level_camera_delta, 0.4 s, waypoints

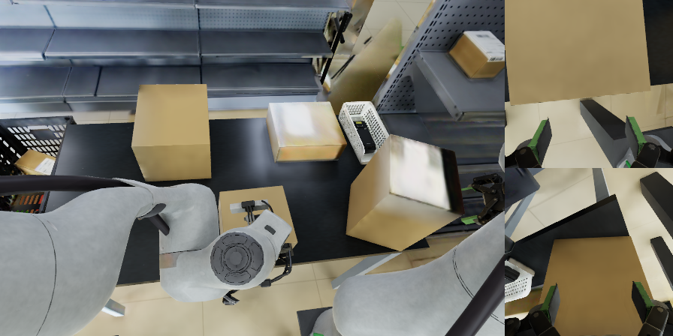R 668 680 360, -43 89 12, -28 0 -96, 88. L 93 698 214, 22 93 31, 96 -26 11, 88. Camera 862, 8 83 55, 99 -10 0

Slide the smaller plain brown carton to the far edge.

R500500500500500500500 L503568499495498499500
